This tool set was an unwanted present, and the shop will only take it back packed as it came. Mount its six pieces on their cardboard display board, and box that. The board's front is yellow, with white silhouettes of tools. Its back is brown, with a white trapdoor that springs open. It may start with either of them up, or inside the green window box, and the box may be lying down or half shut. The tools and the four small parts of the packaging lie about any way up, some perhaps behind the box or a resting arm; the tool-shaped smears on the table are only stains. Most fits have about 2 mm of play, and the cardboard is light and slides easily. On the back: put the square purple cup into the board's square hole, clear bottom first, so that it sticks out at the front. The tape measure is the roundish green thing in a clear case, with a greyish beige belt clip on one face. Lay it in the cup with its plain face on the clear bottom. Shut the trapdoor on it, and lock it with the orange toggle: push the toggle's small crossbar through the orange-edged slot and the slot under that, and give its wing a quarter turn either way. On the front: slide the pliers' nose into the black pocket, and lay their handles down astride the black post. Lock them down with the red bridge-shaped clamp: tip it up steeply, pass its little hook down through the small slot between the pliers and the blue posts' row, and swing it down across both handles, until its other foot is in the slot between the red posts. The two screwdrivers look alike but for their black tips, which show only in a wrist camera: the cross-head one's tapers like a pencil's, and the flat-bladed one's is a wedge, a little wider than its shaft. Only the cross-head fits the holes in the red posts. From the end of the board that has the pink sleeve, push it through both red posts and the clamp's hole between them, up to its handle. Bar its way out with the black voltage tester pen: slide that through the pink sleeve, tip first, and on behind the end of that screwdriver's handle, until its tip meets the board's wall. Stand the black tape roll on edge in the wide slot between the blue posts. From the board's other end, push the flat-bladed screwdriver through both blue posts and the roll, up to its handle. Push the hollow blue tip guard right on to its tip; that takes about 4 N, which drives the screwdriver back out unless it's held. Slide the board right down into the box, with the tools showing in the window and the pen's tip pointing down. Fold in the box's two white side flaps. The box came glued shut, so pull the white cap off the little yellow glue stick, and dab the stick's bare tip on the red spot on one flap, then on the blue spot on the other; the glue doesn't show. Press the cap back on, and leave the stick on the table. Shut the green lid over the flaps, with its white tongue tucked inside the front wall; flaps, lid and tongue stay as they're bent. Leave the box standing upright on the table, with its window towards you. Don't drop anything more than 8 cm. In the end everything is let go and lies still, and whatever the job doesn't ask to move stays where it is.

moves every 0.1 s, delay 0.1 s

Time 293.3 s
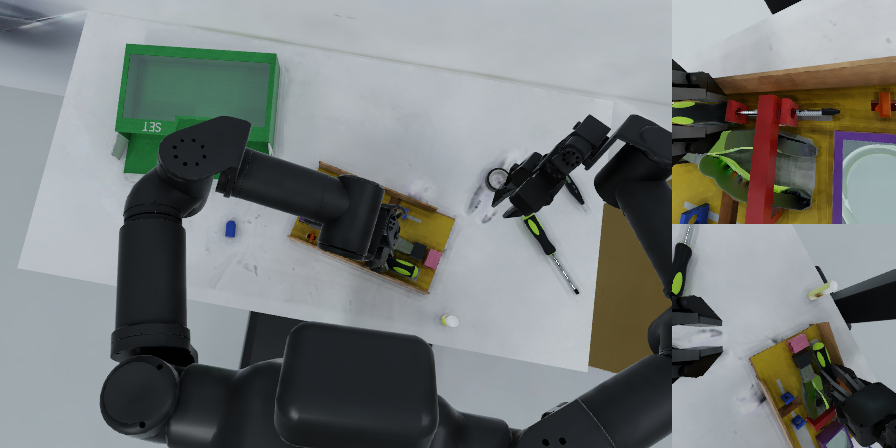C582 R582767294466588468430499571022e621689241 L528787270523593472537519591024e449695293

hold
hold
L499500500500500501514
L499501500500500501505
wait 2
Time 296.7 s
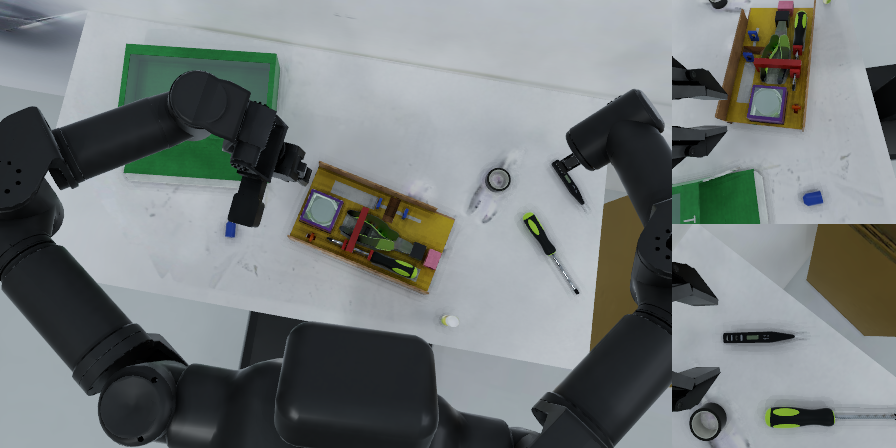C582 R624780321499600499414499449064e608679259 L485755307525597493408526529029e403676282

L501499498
L501499498
L501499498
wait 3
R498514499500500500475
R497528499500499500475
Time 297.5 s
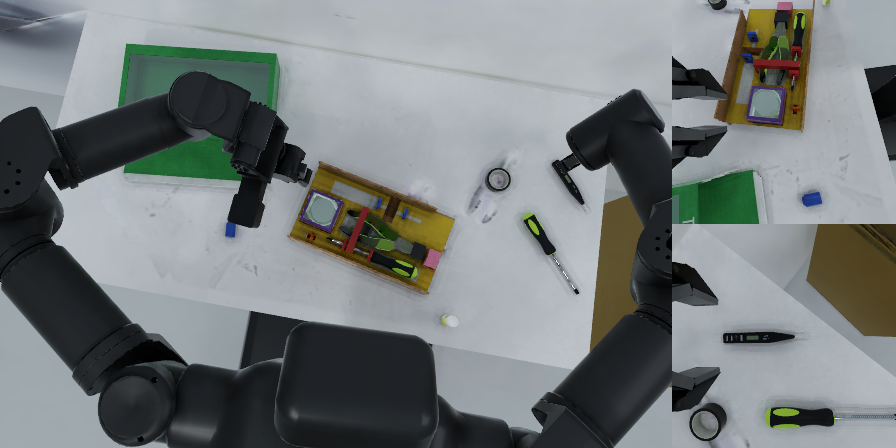C582 R624780322499600499414499449061e607680259 L485755307525597493408526529029e403676281

R495534497499499500483
R496532497
R498528498
R498526498
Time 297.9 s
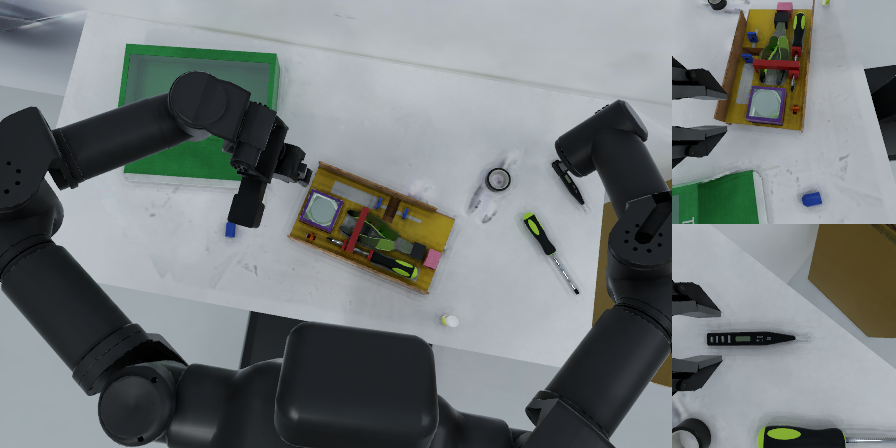C582 R624792321500600500414499448041e603688261 L485755307525596493408526529029e403676281

R498516498
R497507498
R498501500
R498501501
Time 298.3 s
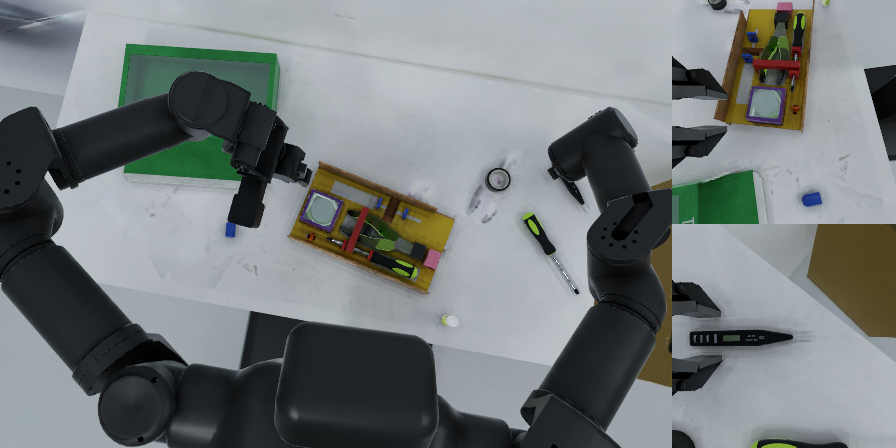C582 R624797321500600499414499448041e599692261 L485755307525596493408526529029e403676281

R498501501
R498501500
R498501499
R498501499
